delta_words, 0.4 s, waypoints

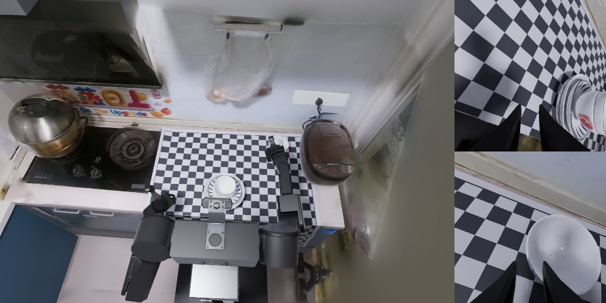R 250 1252 787, -7 62 78, 95 -20 25, 28. L -267 1220 485, 28 72 64, 72 -60 36, 19. Camera 1345, 0 85 52, 100 0 0

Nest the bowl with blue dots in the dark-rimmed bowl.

R left 9 down 27 away 36 tipaway 1 open 1 L right 0 tipaway 0 open 1
